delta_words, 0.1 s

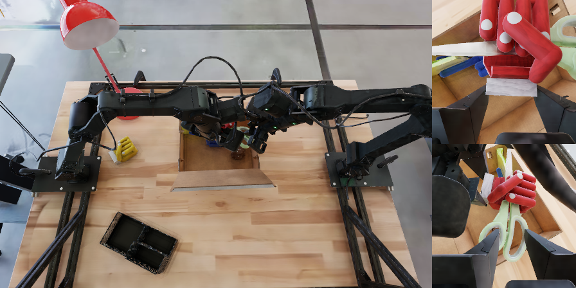R 109 663 342, -51 84 20, 40 3 92, 29. L 10 707 334, 21 97 15, 86 -11 -49, 48. Camera 834, 1 92 40, 100 -1 0

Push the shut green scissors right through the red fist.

R right 4 up 5 near 1 tipaway 0 close 1 L left 1 down 1 away 1 tipaway 0 close 43
